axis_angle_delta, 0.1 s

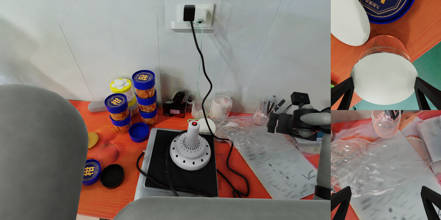R 450 -353 161, 56 -16 -81, -26 -97 1, 89. L 260 460 88, 1 0 -100, -77 -64 -1, 76. Base. Camera 67 57 644, 70 3 -72, 3 -100 -2

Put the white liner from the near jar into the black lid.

right position: 0.0 0.0 0.0
left position: 0.0 -0.1 0.2; rotation: -0.99 -0.12 -0.08 0.3; gripper: 7.3
